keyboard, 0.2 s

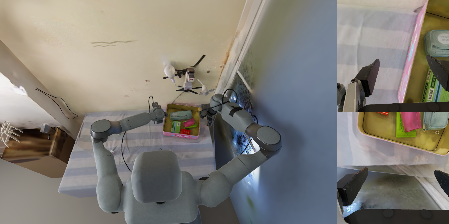R 267 1164 662, -2 98 21, -11 -21 97, 100. L -77 1238 724, 3 90 43, 98 -12 18, 70. Camera 1357, -1 85 53, 100 1 0

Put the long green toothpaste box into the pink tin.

L> a113 f13 w14 i2 q17 j4 x1
